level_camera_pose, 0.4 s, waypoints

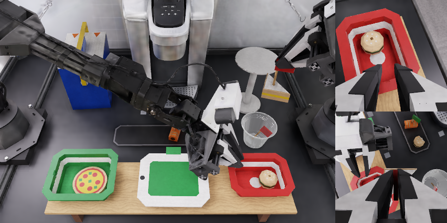R 186 284 367, -58 77 27, 37 -5 93, 4. L 133 486 313, 76 61 -22, -27 -1 -96, 14. Camera 668, -1 74 68, 100 1 0
R546571342442577527537495593004 L533622328576561478473499404014

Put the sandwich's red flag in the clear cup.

R548601330434573519525497597000 L533623329576562478473499404014
